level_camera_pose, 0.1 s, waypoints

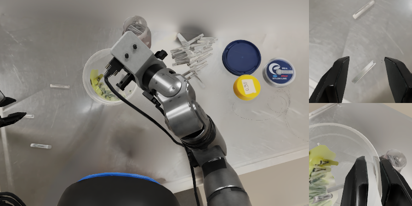R -66 487 235, -62 47 63, 65 -15 75, 10. L -351 633 160, 46 78 42, 68 0 -73, 43. Camera 700, 0 96 26, 100 0 0
R483622309438547563565485575010 L412658290546578542568500427043

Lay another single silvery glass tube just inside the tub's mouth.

R483618308446531578571467562000 L407663287543582538567499426043
